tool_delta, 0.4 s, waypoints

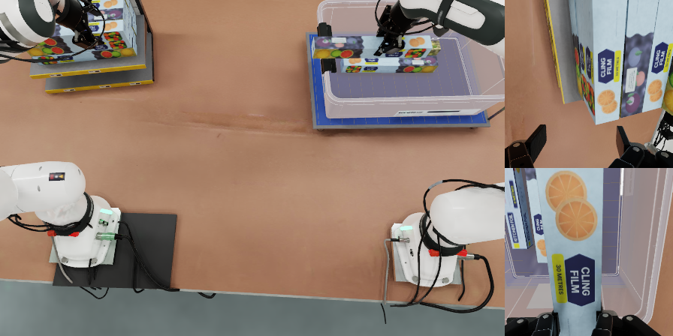R 357 840 658, -23 97 -1, 3 0 -100, 37. L -439 841 720, 25 90 35, -6 -35 94, 80. Camera 1142, 0 94 33, 100 0 0

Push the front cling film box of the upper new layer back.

R358506543501499505463 L333468511520501499501
